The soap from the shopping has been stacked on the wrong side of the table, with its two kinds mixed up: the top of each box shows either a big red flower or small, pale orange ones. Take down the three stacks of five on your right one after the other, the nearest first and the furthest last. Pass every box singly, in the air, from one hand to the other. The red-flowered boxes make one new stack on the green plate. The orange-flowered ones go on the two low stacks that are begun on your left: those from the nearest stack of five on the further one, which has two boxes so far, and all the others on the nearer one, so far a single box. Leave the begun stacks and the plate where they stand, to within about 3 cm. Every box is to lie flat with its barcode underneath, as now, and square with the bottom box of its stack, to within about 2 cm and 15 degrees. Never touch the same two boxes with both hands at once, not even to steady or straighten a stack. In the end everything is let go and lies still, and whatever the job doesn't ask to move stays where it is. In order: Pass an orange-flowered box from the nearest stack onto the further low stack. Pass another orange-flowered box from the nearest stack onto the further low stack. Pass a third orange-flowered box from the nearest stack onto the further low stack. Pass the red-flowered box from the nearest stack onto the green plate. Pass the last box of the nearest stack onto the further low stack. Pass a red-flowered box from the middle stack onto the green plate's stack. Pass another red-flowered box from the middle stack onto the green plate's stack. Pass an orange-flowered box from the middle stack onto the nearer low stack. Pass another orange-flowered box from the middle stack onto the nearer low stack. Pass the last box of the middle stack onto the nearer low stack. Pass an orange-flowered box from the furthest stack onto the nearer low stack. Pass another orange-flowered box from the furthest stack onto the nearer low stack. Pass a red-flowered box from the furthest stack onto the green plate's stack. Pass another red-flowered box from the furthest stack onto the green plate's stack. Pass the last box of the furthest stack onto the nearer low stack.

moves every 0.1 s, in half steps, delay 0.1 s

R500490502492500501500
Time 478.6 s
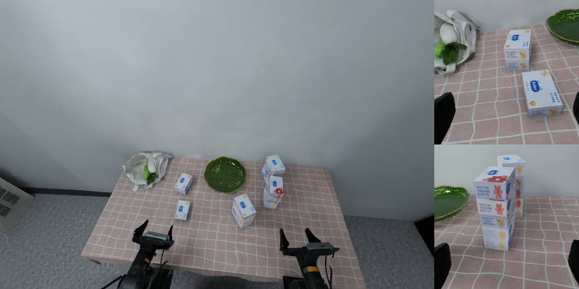C549 R579699305496526596600501504100 L440701311513537592598512482100

R498480506484500499500
R493462517470496500500
R488450525460494499500
R470450532458486499500
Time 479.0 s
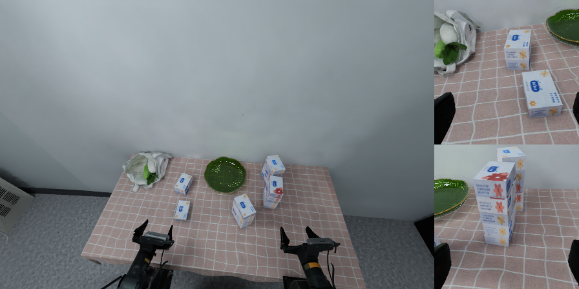C549 R578695307495539592600501505100 L440701311513537592598512482100

R456458535458480499500
R439468537460474497500
R428472535460472497500
R448482526472482498500
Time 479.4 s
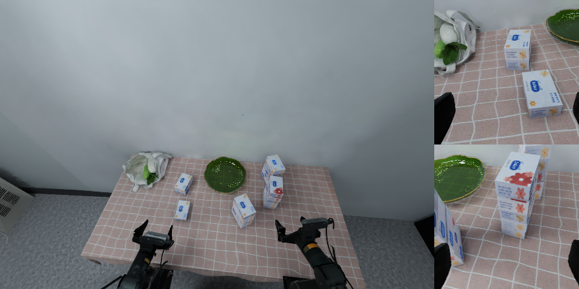C549 R569688312483559579598504518100 L440701311513537592598512482100

R447488522475482494500
R437490523475480492500
R437490521477480492500
R431490519479482491500
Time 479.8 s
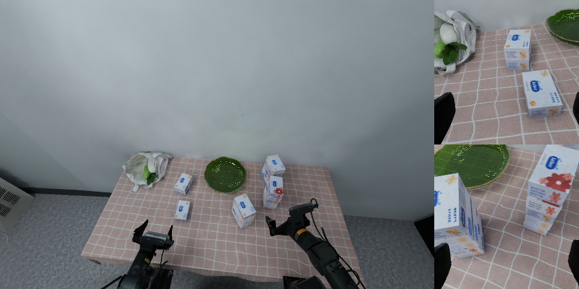C549 R559686315477570567596505528100 L440701311513537592598512482100

R431494517481482489500
R431496517481484489500
R451496514487488491500
R459498509489492491500
